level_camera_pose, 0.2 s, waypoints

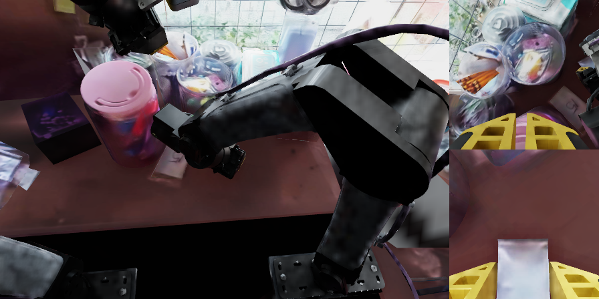R 35 538 348, 29 81 51, 85 2 -52, 35. L -91 270 390, 36 80 48, 45 30 -84, 4. Camera 555, 5 83 56, 100 -6 0
R509635337529581551585502448035 L477567347536580548545530416004

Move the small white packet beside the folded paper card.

R508635335529582549587499451028 L477568347536580548545530416004
